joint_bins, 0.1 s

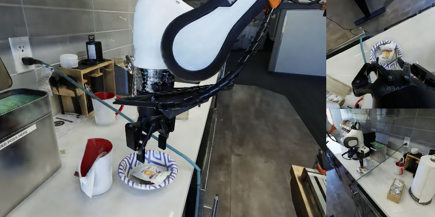R joints 3 5 2 -134 0 140 28, 513 56 86, 1 1 -100, 38 93 2, 71. Camera 348 464 397, 30 -87 -40, -94 -34 3

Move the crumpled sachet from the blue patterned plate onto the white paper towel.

128 128 128 128 128 128 128 204
